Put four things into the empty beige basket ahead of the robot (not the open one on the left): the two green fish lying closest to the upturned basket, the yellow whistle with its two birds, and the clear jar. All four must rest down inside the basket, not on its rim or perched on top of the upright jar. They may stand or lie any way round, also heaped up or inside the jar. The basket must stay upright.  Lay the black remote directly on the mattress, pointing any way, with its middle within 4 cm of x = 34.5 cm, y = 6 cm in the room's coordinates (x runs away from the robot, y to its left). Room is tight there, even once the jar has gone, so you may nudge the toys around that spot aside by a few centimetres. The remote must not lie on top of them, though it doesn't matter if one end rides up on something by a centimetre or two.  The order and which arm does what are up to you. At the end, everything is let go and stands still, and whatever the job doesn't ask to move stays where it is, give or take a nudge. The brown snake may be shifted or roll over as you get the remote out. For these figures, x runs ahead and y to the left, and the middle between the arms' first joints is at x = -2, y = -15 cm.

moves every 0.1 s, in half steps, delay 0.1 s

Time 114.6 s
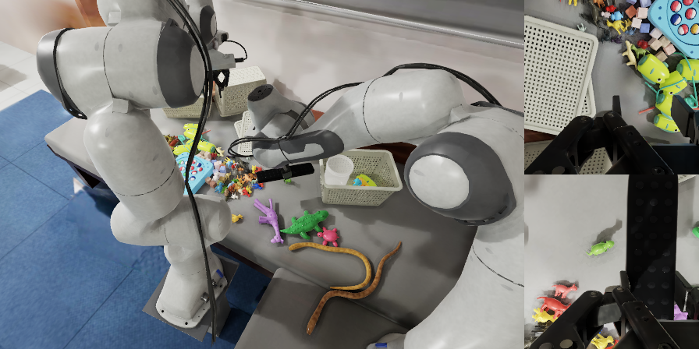C551 R521686406524597506525499403043e574570319 L456645461501600500402500479051e453552344

R470572504
R471568501
R473564500
R473556500
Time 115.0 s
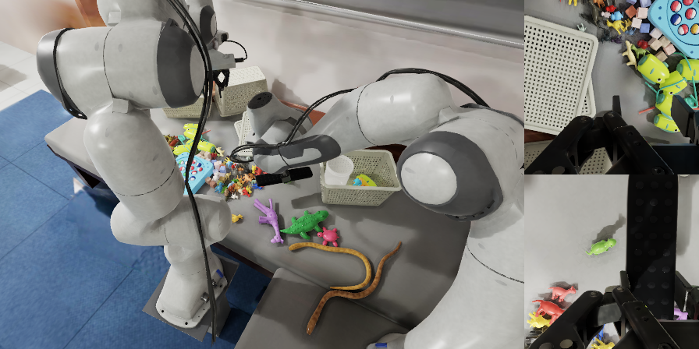C551 R521692406524597506525499403043e573572322 L456645461501600500402500479051e453552344

R473552500
R475550499
R475552499
R475550499
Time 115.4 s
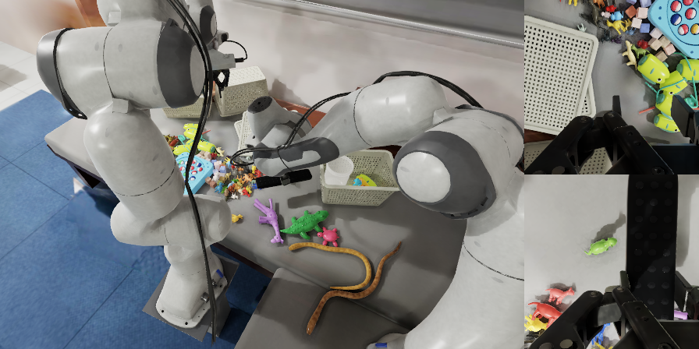C551 R521694406524597506525500403043e573573323 L456645461501600500402500479051e453552344

R475550499
R475548499
R475542499
R475538499
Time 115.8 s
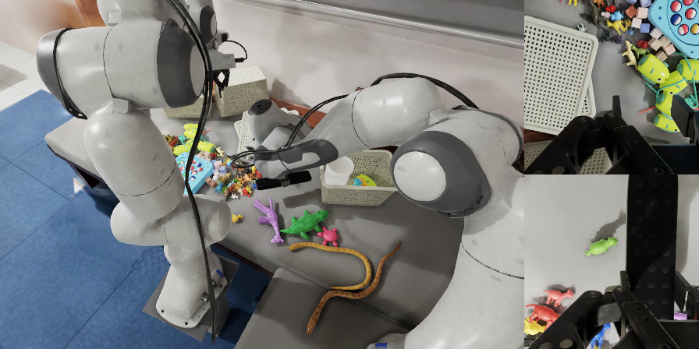C551 R521696406524597506525499403043e572574324 L456645461501600500402500479051e453552344

R475536499
R475534499
R478530500
R483522502
